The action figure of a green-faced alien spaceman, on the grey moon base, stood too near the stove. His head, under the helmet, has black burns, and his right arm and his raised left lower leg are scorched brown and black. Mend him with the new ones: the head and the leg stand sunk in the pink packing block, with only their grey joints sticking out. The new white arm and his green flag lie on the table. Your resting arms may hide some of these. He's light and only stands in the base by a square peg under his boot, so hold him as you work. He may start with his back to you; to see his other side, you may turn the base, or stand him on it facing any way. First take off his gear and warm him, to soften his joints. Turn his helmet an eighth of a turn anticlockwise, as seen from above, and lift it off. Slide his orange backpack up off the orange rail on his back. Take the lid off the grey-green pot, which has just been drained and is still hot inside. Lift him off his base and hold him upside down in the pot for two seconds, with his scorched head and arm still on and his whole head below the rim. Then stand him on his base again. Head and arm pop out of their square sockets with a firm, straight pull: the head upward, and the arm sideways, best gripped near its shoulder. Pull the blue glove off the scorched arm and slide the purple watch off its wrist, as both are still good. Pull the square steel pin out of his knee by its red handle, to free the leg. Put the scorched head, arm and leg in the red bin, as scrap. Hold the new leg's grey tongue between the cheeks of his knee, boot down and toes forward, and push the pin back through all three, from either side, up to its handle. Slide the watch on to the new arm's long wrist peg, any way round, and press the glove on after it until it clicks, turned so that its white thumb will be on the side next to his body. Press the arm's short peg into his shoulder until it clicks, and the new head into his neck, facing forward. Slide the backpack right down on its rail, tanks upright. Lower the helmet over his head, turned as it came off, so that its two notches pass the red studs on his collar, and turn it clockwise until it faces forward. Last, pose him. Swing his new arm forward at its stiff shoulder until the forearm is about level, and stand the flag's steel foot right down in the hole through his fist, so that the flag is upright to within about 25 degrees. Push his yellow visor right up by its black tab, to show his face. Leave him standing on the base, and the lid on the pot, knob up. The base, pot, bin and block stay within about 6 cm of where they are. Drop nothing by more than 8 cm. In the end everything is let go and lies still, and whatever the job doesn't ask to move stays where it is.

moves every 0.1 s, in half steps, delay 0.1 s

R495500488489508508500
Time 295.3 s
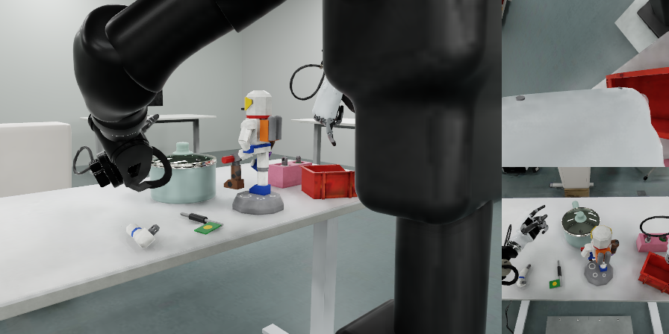C510 R565524503562574476422562493089e616444491 L440518468523440577422536552094e464493361

R487498478478518516500
R482498469465530525487
R478498460455538531487e537508494
R476502463452542532485e538510492
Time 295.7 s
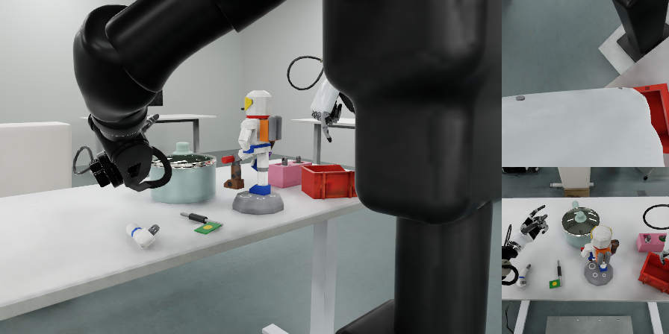C510 R560523496546575452413549493080e620446491 L440518468523440577422536552094e464493361

R466494469453542534492
R464500470451542534488
R464506473452542532491
R457506478451542531487
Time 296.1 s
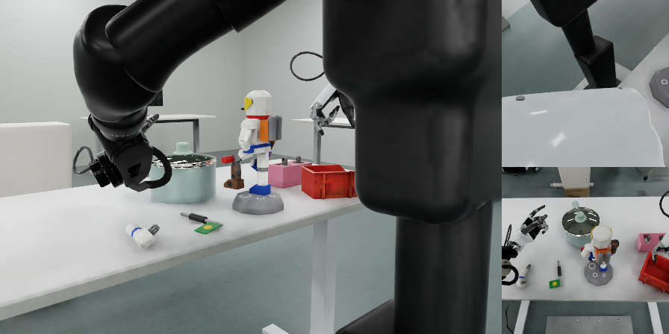C510 R551521488509558419403525507063e627451490 L440518468523440577422536552094e464493361

R453508483451540531491
R446510488451540531495
R439510487451538531500
R430510491451538531500
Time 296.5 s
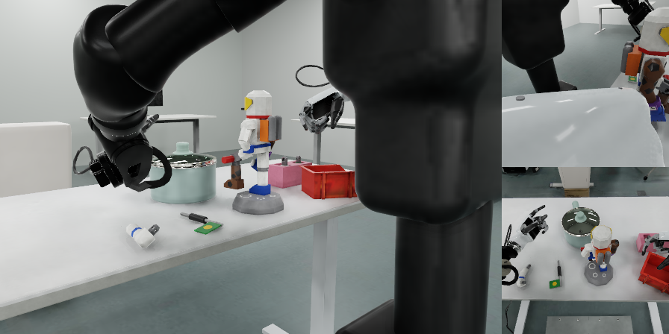C510 R538520485468519407406505533052e628462490 L440518468523440577422536552094e464493361

R425510493448538532500
R422512494451536531500e477602488
R422514494453534530500e473608477
R446524491460524520500
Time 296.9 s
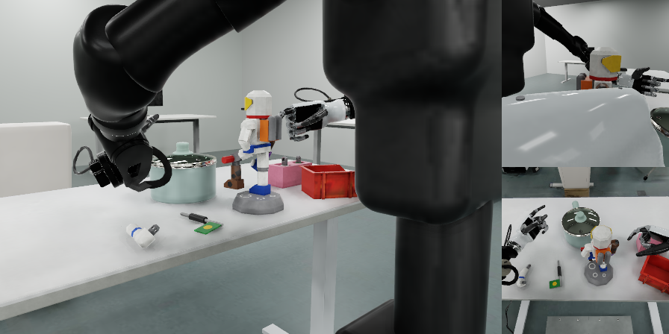C510 R521518486444478420418498557052e624477489 L440518468523440577422536552094e464493361

R463518488473514513500
R479504496487508507500
R494504495e502516492
hold
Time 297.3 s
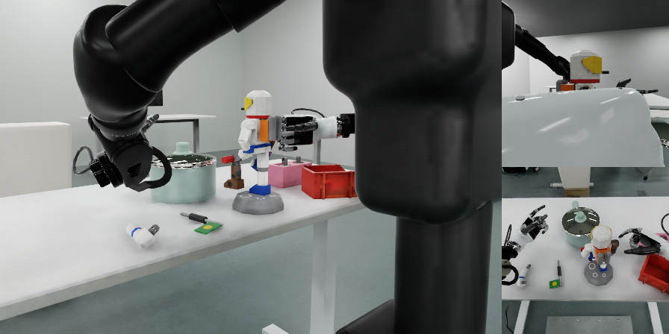C510 R516520485441466427422500563052e621486486 L440518468523440577422536552094e464493361

R502506496
hold
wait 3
R492496489
R486492479
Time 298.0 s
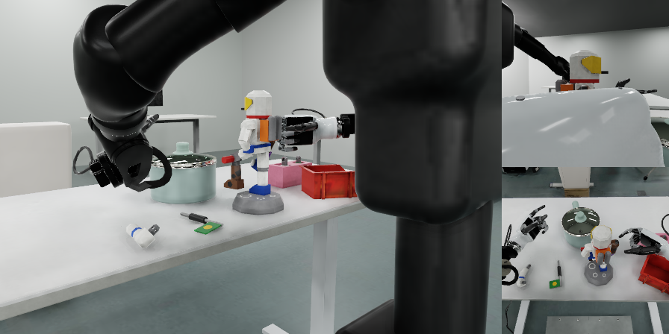C510 R516520485441466427422501563052e622487486 L440518468523440577422536552094e464493361

R480486474
R477484475
R483486480e502514492
R488490487e505516491
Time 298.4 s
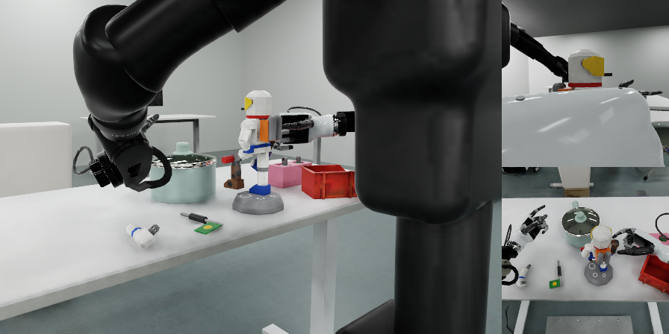C510 R512518480441466427422500563052e621487486 L440518468523440577422536552094e464493361

R498504490499500497460
R499502497500500500460
R499498502502500501475
R499498502502500501478
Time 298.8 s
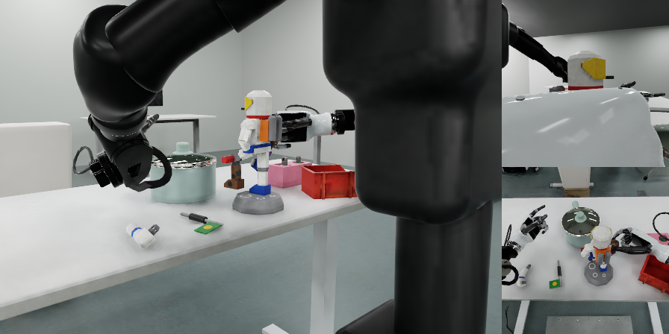C510 R511518478441466427422501562025e622489485 L440518468523440577422536552094e464493361

R499498502500500500478
R499498502500500500478
R501498503
R501498503
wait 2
R503500499500514500490
R506500496500524500490
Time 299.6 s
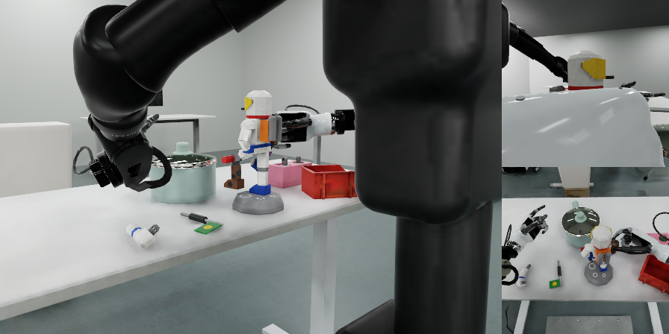C510 R511518478440466428423500564025e622489484 L440518468523440577422536552094e464493361

R514500489499538502490
R515500488499548502490
R515500483497546501490
R514500480497540501490
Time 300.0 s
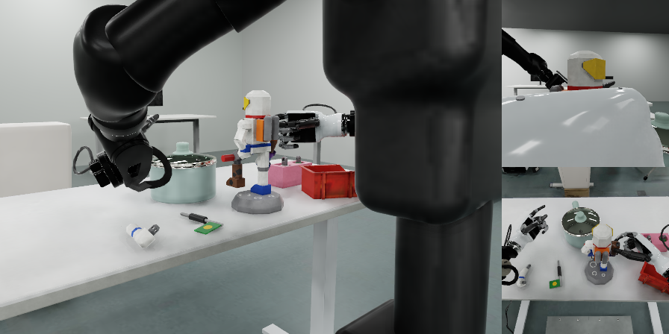C510 R514518477420467450448499585025e629492480 L440518468523440577422536552094e464493361

R506500485497520501490e511532470
R500500491e508522480
R501502494
R500500496
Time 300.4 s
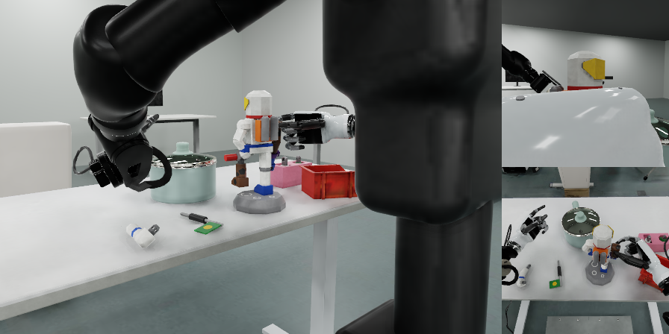C510 R514518476416467458456500590025e631496476 L440518468523440577422536552094e464492361

R500500496
R500500496
R500500496
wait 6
L513496500499508511494
L528490503497516523494
L547480504494530542495
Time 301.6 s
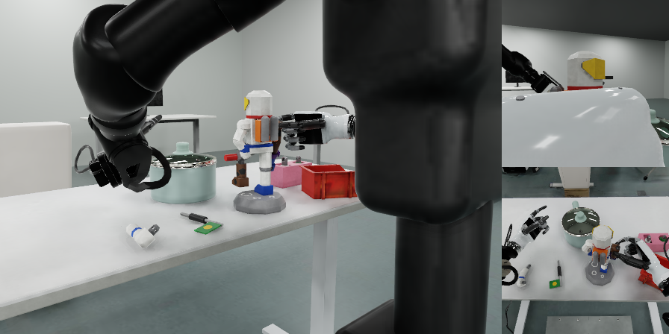C510 R514518475416466458455500590025e631496476 L443517468532443576423531556090e463490361

L563474505491540556500
L567470505490542560500
L567468505491544561500e482460504
L571468507491546561500e485458508
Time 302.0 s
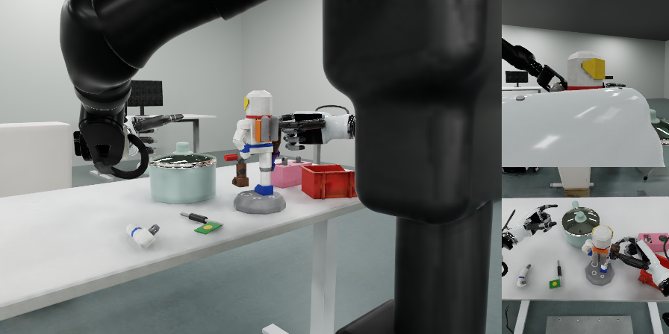C510 R514518475416466458455500590025e631496476 L456513469569466565434509575088e460483363

L568466508492542559500
L572464508493544562494
L573466506493546562494
L572468508491546561500
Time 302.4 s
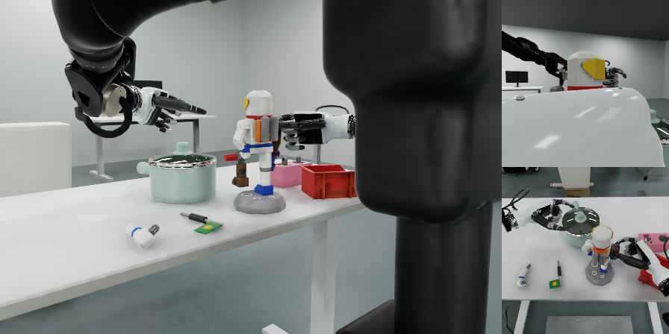C510 R514518475416466458455500590025e631496476 L472508470592507538462491592084e457473366

L574466509491544561500
L576466510492544559500e508440542
L577468508493544557500e514442548
L571470510493540553500
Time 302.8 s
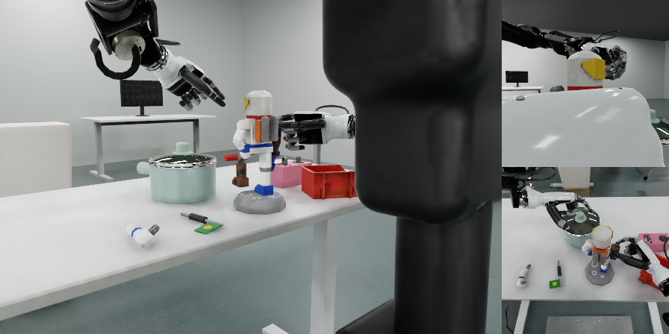C510 R514518475416466458455500590025e631496476 L486503471587548507498489599082e458459374

L571472507494540551500
L557478507495532540500
L545482505496524529500
L521492502498512517500
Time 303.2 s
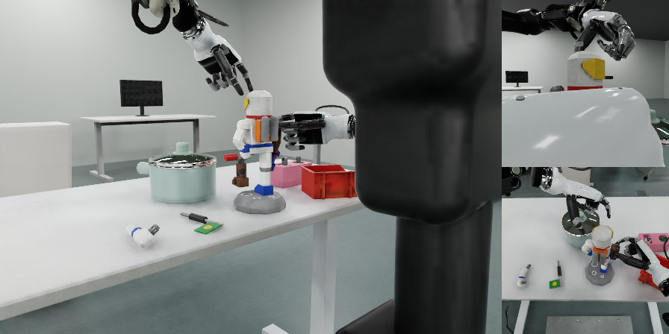C510 R514518475416466458455500590025e631496476 L498499472567573485525497597082e462449384

L508496502499504506500
hold
hold
hold
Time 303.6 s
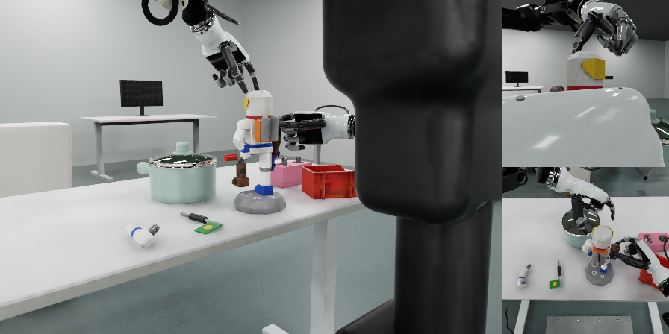C510 R514518475416466458455500590025e631496476 L500498472563576482528499596082e464447386

hold
L504510497
L510520494
L518528491
L519528489
L515522492
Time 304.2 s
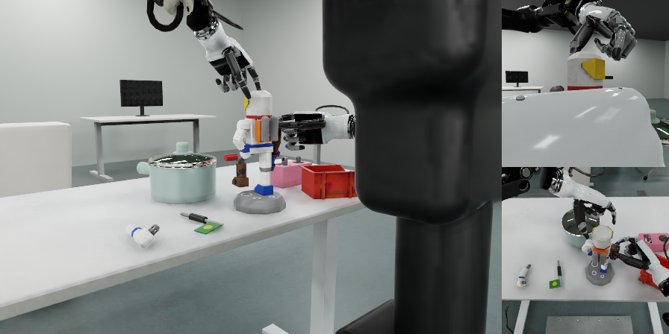C510 R514518475416466458455500590025e631496476 L503502471562577482528499596082e464448385

L510514494
L505508498501500498460
L503504499501500498460
L501502498501500498460
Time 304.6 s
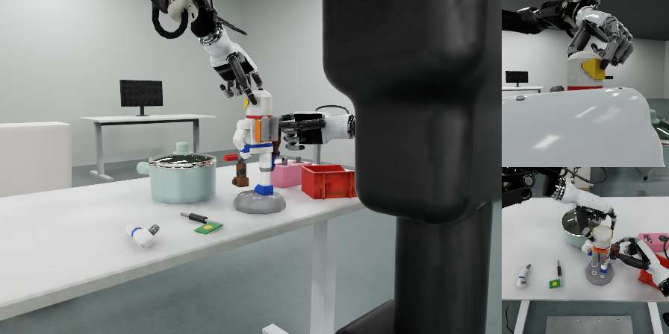C510 R514518475416466458455500590025e631496476 L504504471562576482528499596057e463449385

L499502497501500498460
L499502497498500499460
L499502497498498499460
hold
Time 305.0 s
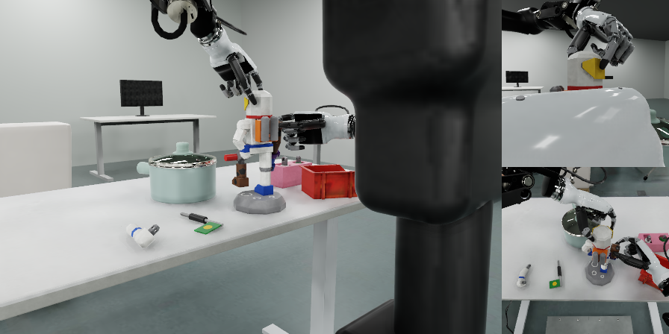C510 R514518475416466458455500589025e631496476 L504504471563576483528499596056e463449385

hold
hold
hold
L501502498500494500490
L501500498500486500490
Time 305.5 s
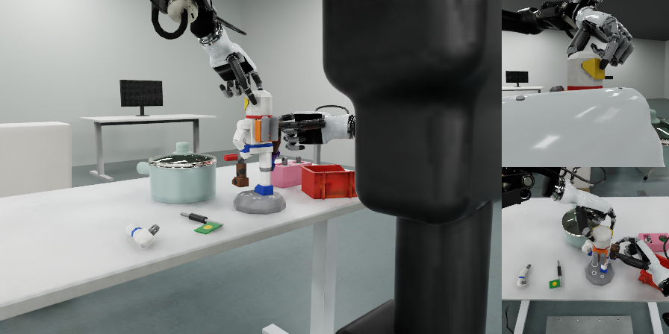C510 R514518475416466458455500589025e631496476 L504504471563576484527499596056e463449384

L501500498500472500490
L502502496499460497490
L502502496499456497490
L502502496500456500490
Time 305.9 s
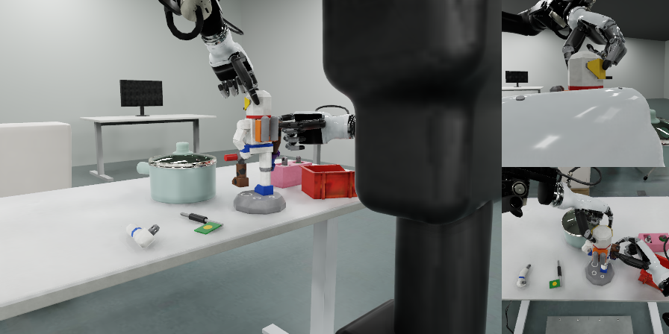C510 R514518475416466458456500590025e631496476 L504504471565576498504499600056e461449380

L503502495500458500490
L503502495498456499490
L502502496498456499490
L504502497500458500490
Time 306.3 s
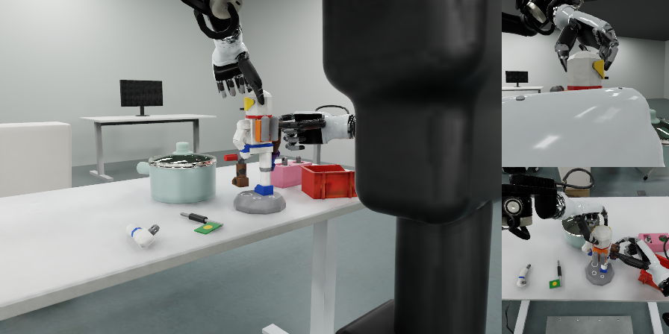C510 R514518475416466458455500590025e631496476 L504504471562575522467499594056e461446378

L505496498500470500490e531422523
L504488497498482504490e536418521
L503478499498492504490
L504470502
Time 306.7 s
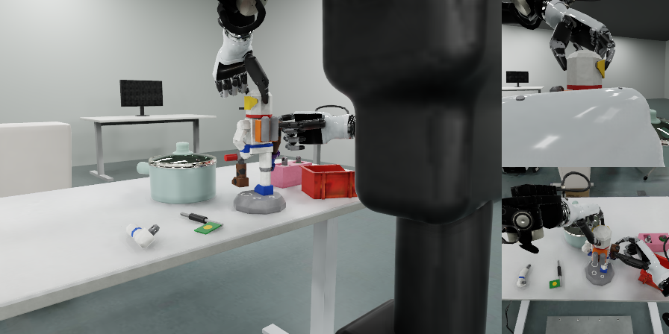C510 R514518475416466458455500589025e631496476 L504502470558575532451500587056e465436381

L502458501
L499446502e522446484
L497448505e525442486
L495454504
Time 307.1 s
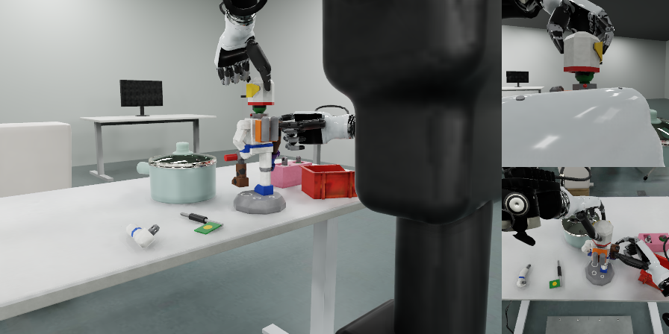C510 R514518475416466458455500589025e631496476 L505496469558575531452501588056e467431380

L496474503
L498488504
L498496504
L499496502
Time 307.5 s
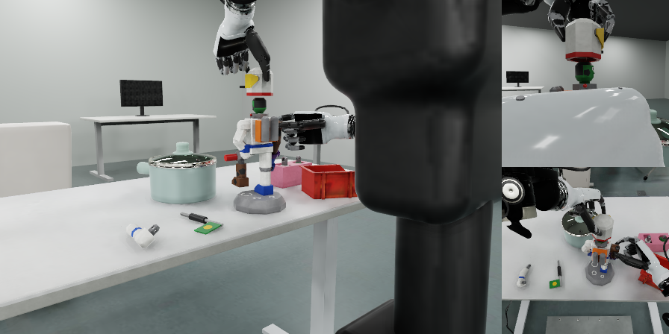C510 R514518475416466458455500589025e631496476 L505492470558576531452501588056e469427378

L499496502
L501496503
L501496503
L501496503
L501496503
L501496503
L499496502
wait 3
L491494491501496498490
L483490480501492494490
L461486453501484489490
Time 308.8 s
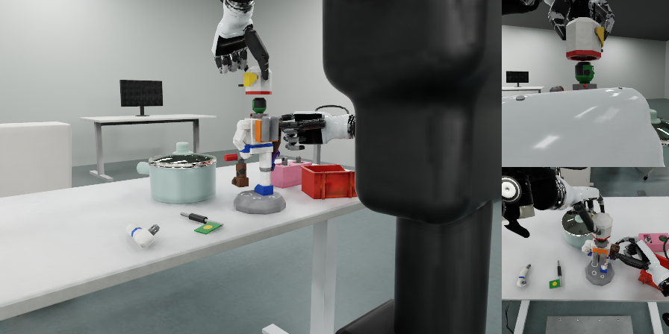C510 R514518475416466458455500589025e631496476 L503491469558575533450501587056e468426376

L440484433502476487490e490474414
L416506432501470489490e492480415
L402528441501470494490
L404562460499474497490
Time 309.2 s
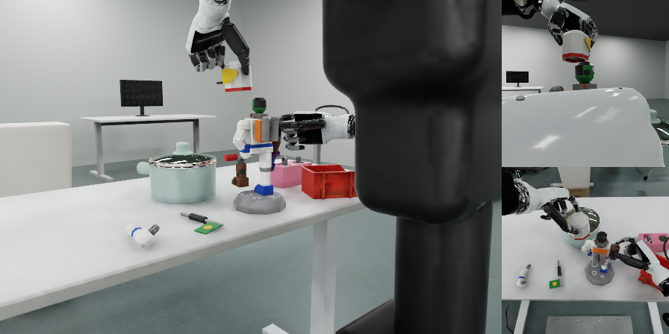C510 R514518475416466458455500589025e631496476 L488491456556570545434504575056e465425363

L408582478499478497490
L417598491496482498490e490520524
L417602500495484502490e494522542
L426604509495488504490
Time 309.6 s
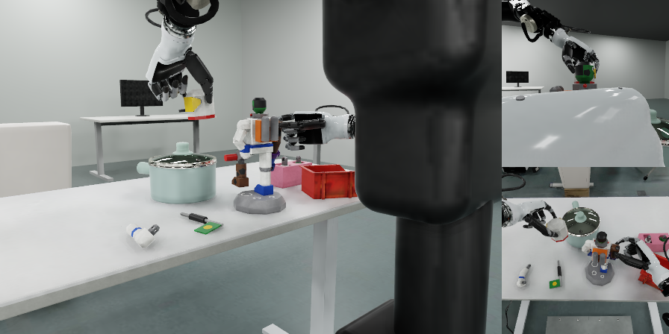C510 R514518475416466458455500589025e631496476 L472506454550569552426504567056e462430361

L430608514495490504490
L434612515494490504490
L436612519494492504490
L438612520495494504490
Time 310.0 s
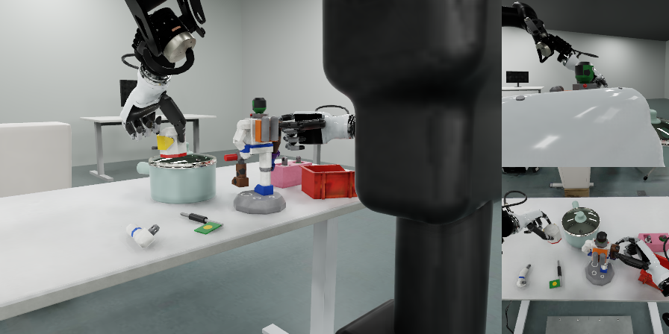C510 R514518475416466458455500589025e631496476 L457526458544572554421503561056e460440372

L439612518495494506490
L449600517495494504490
L461586516496496503490
L480566508
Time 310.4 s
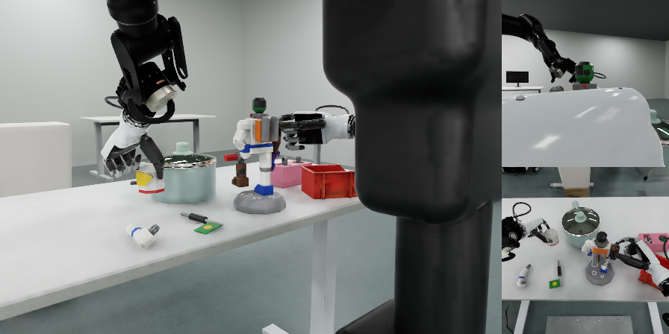C510 R514518475416466458455500589025e631496476 L444546462538575554418500557056e460455381

L497554501
L505536498
L505526498
L503512499
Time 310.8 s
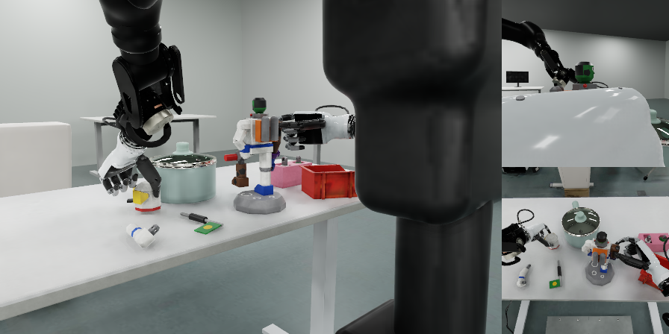C510 R514518475416466458455500589025e631496476 L442554463538575554418501557056e462463384

L503506499
L503504499
L503504499
L503504499
L503504499
L503504499
hold
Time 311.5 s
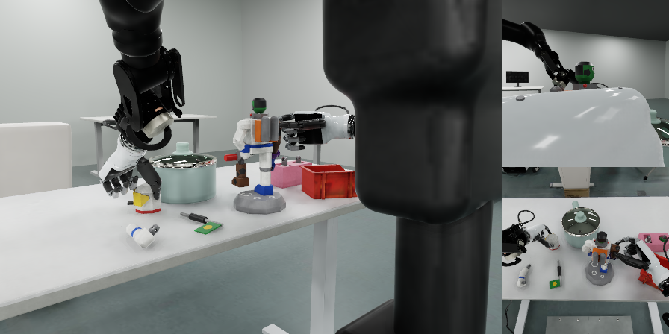C510 R514518475416466458455500589025e631496476 L443555463538575554418501557056e462464384

hold
hold
L501500498500500500528
L501500498500500500528
L501500498500500500521
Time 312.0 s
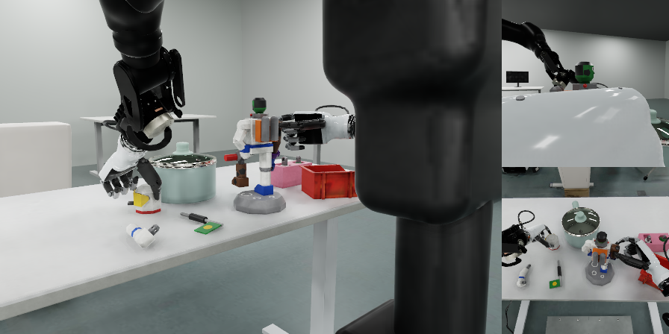C510 R514518475416466458455500589025e631496476 L443555463538575554418501557064e462464384

L500500500498500499505
hold
hold
hold
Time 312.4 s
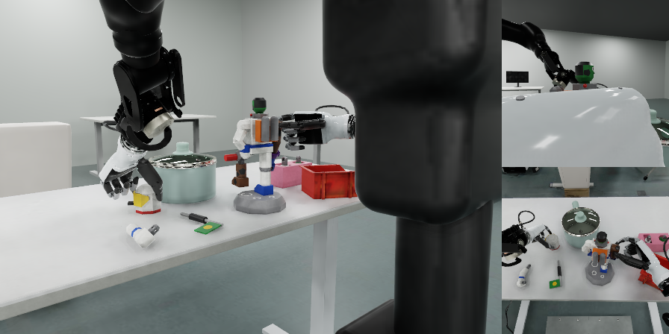C510 R514518475416466458455500589025e631496476 L443556463538575553418502557074e462464384

L498498499
L498496499
L492482489
L484470478
L485464481500504504500
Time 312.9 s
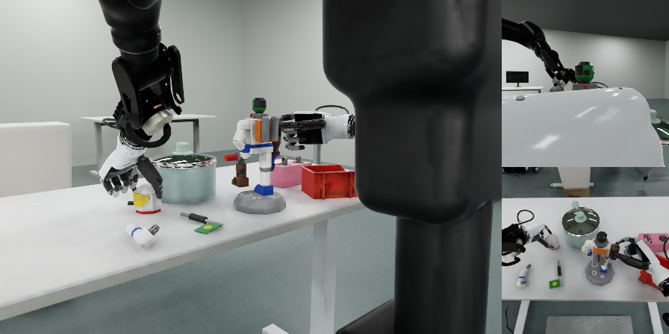C510 R514518475416466458455500589025e631496476 L442554462539575553418502557074e461462383

L494466490502508505500
L515456514503518511500
L531446532505528516500
L555426546509540522496
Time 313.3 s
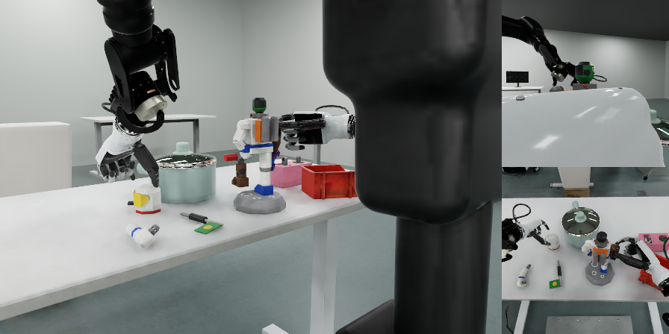C510 R514518475416466458455500589025e631496476 L444544463539577550426495567074e461454381

L571416550508550529500
L583412549509554531500
L585412544508556533500e515448506
L594418532507558535494e515448501
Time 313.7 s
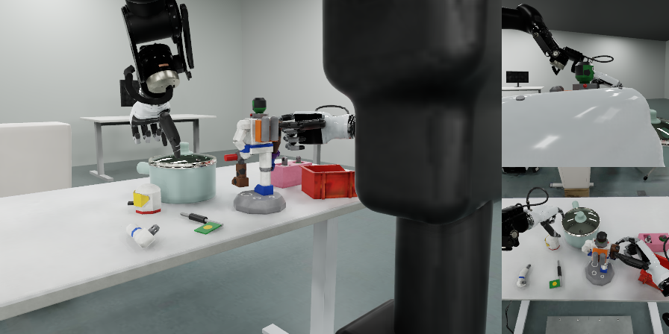C510 R514518475416466458455500589025e631496476 L460527473538584539459477588074e464444383

L597418525509560536494
L602428512509562539494
L605436502508564542500
L602450489505564543500
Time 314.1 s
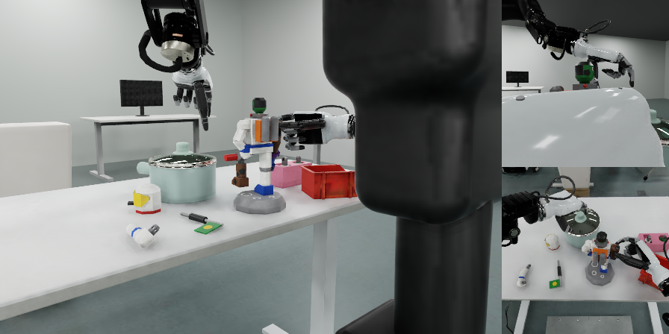C510 R514518475416466458455500589025e631496476 L478514476531590531502467594068e468434384

L599458481506564546500
L592474469504564545500e522464493
L587484461503564547500e516470490
L571494453503560547500
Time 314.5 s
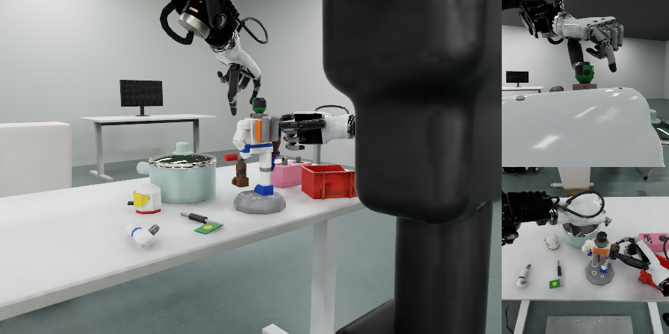C510 R514518475416466458455500589025e631496476 L500507471509597523560476577067e475423385

L565500448502560548500
L543506455499546538500
L529508465500532527500e506488492
L512506481500516513500e493500492
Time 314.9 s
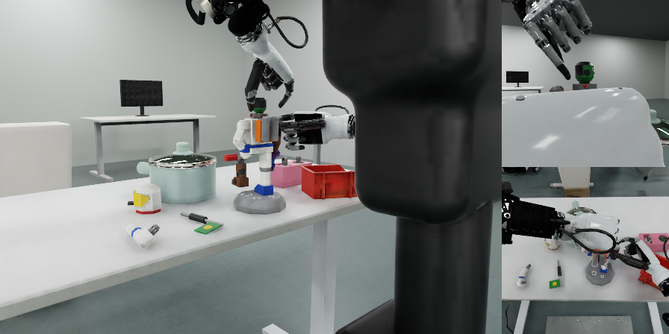C510 R514518475416466458455500589025e631496476 L509507462489596524586497551067e479418384

L505500494
hold
hold
hold
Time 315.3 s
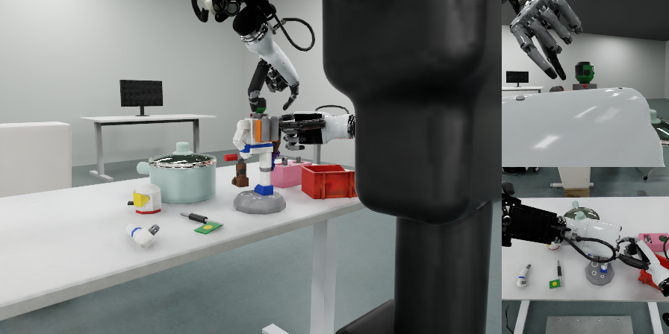C510 R514518475416466458455500589025e631496476 L510507461489596524587498549067e479418384

L497512501
L495524504
L497534505
L497538505
L498530504e485526512
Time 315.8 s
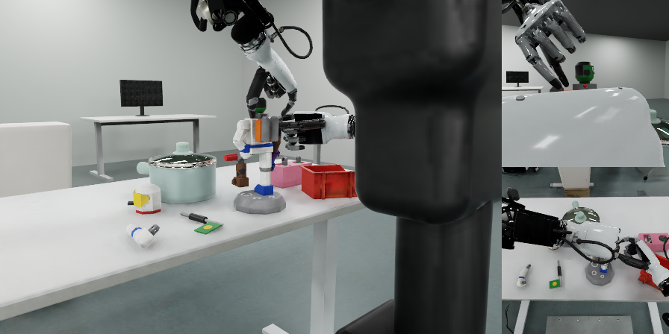C510 R514518475416466458455500589025e631496476 L509512462489596525587497549067e478421386

L499522502e484522505
L499510502500500500460
L497504501502500501460
L500500500502500501461
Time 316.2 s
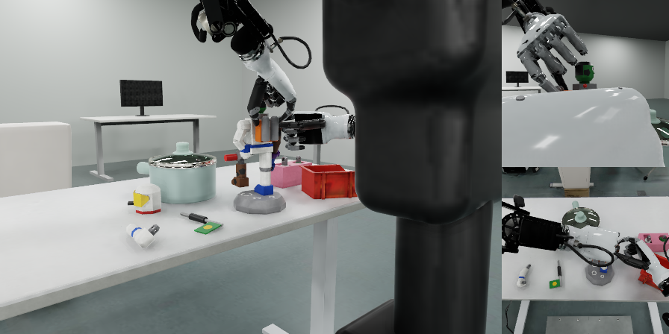C510 R514518475416466458455500589025e631496476 L509515463489596524587498549043e476425387

L500500500500500500461
L500500500500500500461
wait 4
L500496500
L500492500
L500480500
